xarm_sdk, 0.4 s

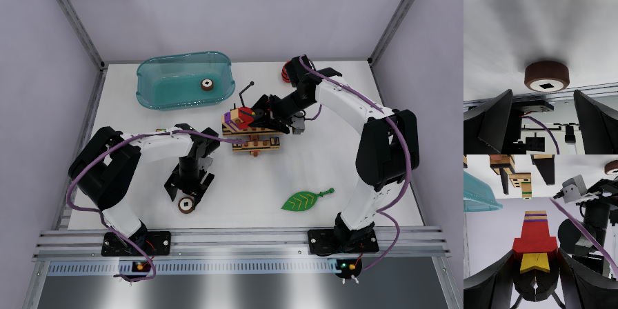R 330 -44 183, -1 68 -73, -100 -1 0, 44. L 124 169 35, -23 11 -97, -39 -92 -1, 71. Camera -165 17 872, 48 0 -88, -1 -100 -1
right.set_servo_cartesian([329.6, -44.5, 183.4, 179.6, 43.1, -89.9])
right.set_gripper_position(434)
left.set_servo_cartesian([124.1, 169.2, 34.7, -179.4, 14.8, -22.9])
left.set_gripper_position(704)

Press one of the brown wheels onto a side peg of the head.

right.set_servo_cartesian([327.1, -42.5, 194.5, 180.3, 44.5, -89.8])
right.set_gripper_position(293)
left.set_servo_cartesian([120.5, 167.1, 18.9, -180.0, 14.7, -22.6])
